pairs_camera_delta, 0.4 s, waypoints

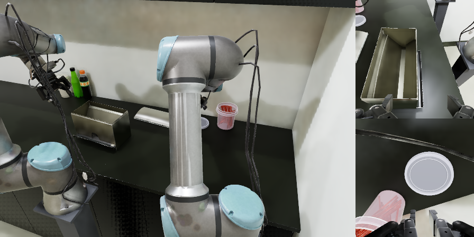R 134 -64 1272, 49 58 65, -61 -30 73, 26. L -520 -79 1097, 53 81 24, -42 50 -76, 87. Camera 744, -1 -84 -54

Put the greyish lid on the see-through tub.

R: position x=-26 y=+26 z=+14 rotation rx=-18.0 ry=-26.4 rz=-9.8 grip=+1 | L: position x=+0 y=+0 z=+0 rotation rx=-0.1 ry=-0.1 rz=+0.0
